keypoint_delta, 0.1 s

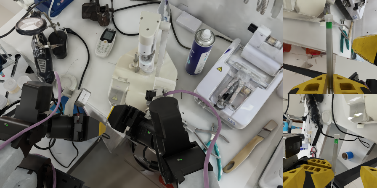R -44 660 204, -64 57 51, 61 78 -11, 66. L -107 698 189, 85 52 9, 53 -82 -23, 7. Camera 831, 0 92 38, 100 0 0

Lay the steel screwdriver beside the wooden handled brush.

R500519502498502492479500471 L500500500496506502504494498
